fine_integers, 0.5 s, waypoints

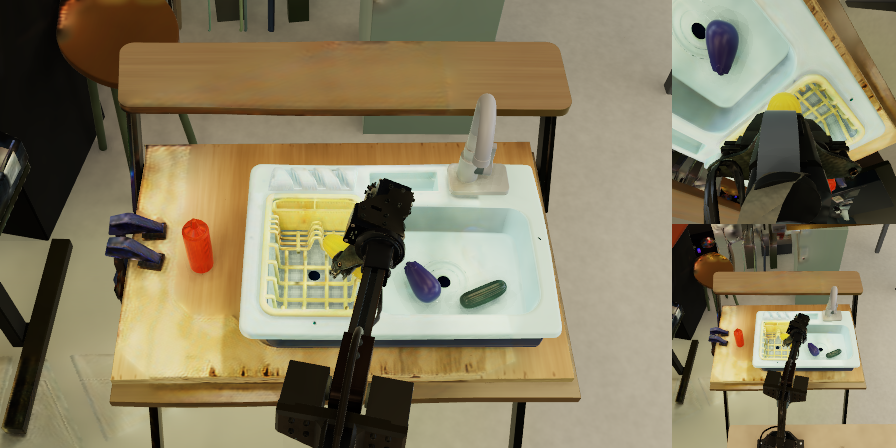R 352 -30 93, 14 19 -97, -75 66 2, 31. Camera -174 8 939, 56 -2 -83, 1 -100 2
35170,-3019,9344,-12035,26738,1672,3123

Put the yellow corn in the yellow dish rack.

35168,1698,3508,-13052,26274,1729,0
